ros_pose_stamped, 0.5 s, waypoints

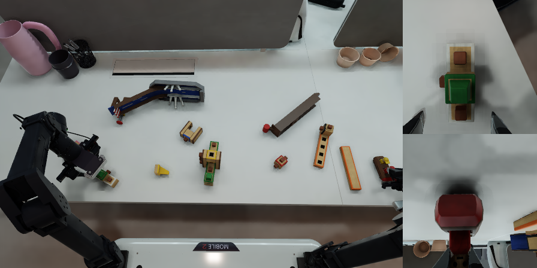R 276 -588 55, 71 6 -71, -8 100 0, 17. L 277 404 89, -14 -22 -97, -87 50 1, 55. Camera 2 7 865, 46 4 -89, 1 -100 -4
right_pose: {position: {x: 0.2763, y: -0.5879, z: 0.0547}, orientation: {x: -0.036, y: 0.923, z: 0.015, w: 0.383}}
right_gripper: {position: 0.0168}
left_pose: {position: {x: 0.2772, y: 0.4042, z: 0.0886}, orientation: {x: 0.498, y: -0.858, z: 0.061, w: 0.114}}
left_gripper: {position: 0.0551}

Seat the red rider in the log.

right_pose: {position: {x: 0.2764, y: -0.5869, z: 0.0461}, orientation: {x: -0.034, y: 0.924, z: 0.017, w: 0.382}}
right_gripper: {position: 0.0000}
left_pose: {position: {x: 0.2774, y: 0.4042, z: 0.0885}, orientation: {x: 0.498, y: -0.857, z: 0.061, w: 0.114}}
left_gripper: {position: 0.0558}
